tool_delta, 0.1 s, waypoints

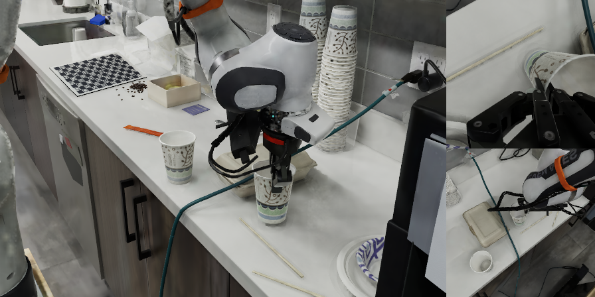R 108 514 876, -1 97 25, -6 -25 97, 7. Camera 620, 0 44 90, 100 0 0

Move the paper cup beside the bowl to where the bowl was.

R494504514506500500519
